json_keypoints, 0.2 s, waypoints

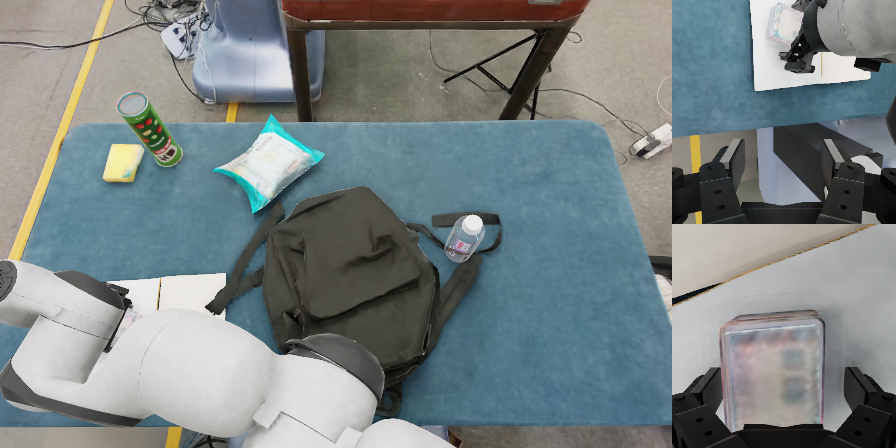R 357 444 23, 0 0 -100, -96 28 0, 80. L 249 582 298, 1 -40 -91, 0 -91 40, 50. Camera 207 -12 867, 40 0 -92, -3 -100 -1
{"right": {"points": [357.5, 444.1, 143.5, 405.3, 430.4, 23.4, 309.3, 458.4, 23.6]}, "left": {"points": [247.8, 630.6, 407.7, 248.7, 550.2, 312.0, 248.5, 614.0, 283.8]}}

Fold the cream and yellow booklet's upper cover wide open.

{"right": {"points": [358.0, 441.6, 150.0, 405.3, 427.1, 29.8, 309.6, 455.3, 30.1]}, "left": {"points": [247.9, 630.7, 407.5, 248.6, 550.3, 311.8, 248.5, 613.9, 283.7]}}
